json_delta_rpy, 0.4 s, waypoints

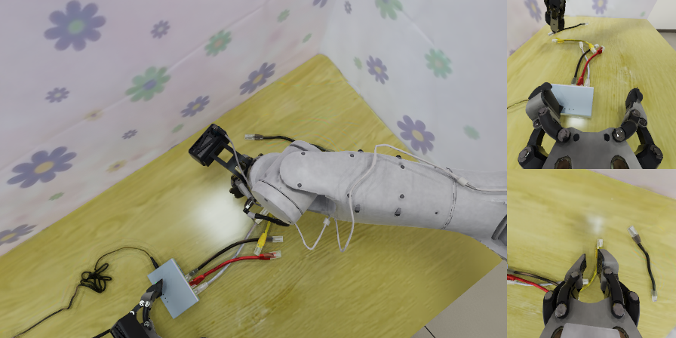R 526 -164 57, 45 11 -89, 23 -97 0, 19. L 386 72 50, 4 -97 -23, -100 -4 1, 120. Camera 364 -76 758, 21 -16 -96, -63 -78 -1

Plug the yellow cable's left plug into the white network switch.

{"right": {"position": {"x": 7.7, "y": -17.4, "z": -6.7}, "rotation": {"roll": 0.1, "pitch": 0.1, "yaw": -0.5}, "grip": 0.16}, "left": {"position": {"x": -8.7, "y": 5.6, "z": -16.6}, "rotation": {"roll": 2.5, "pitch": 0.9, "yaw": -0.5}}}
